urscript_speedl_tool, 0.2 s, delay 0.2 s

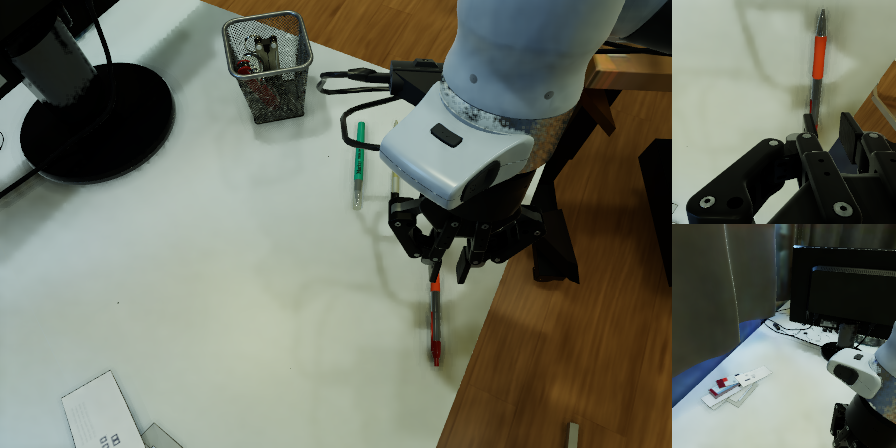R 111 459 187, -2 98 -21, 100 0 -8, 25. Camera 544, 0 89 46, 100 0 0

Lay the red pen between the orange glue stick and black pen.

speedl(in_tool([0.013, 0.003, 0.056, 0.00, 0.01, 0.00]), a=5)
rq_move(181)
